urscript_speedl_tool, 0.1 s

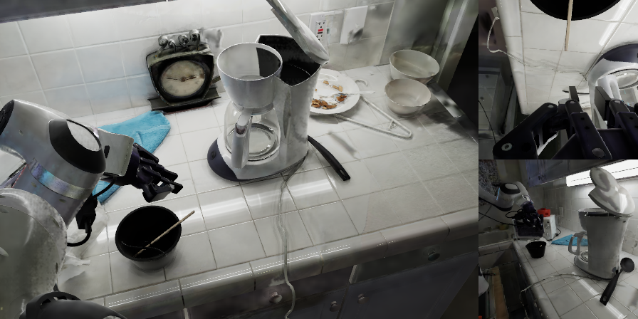R -131 705 601, 61 73 29, -41 -2 91, 26. Camera 908, 0 73 68, 100 0 0

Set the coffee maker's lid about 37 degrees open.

speedl(in_tool([-0.215, -0.020, -0.027, -0.32, -0.01, -0.35]), a=5)
rq_move(185)
